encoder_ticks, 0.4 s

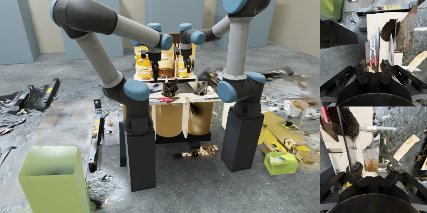R joints -166 -85 120 -127 -99 -68, 429 -103 134, 8 -14 -99, 99 -13 10, 85. L joints -235 -116 138 -112 -90 -136, 268 160 160, -1 -1 -100, 99 -15 0, 56. Camera -962 444 653, 85 -22 -48, -25 -97 0
161,1076,3414,601,925,1275,85,-626,730,3619,770,1021,498,56

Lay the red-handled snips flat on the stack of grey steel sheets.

161,1076,3414,601,925,1275,85,-628,731,3622,769,1021,497,56
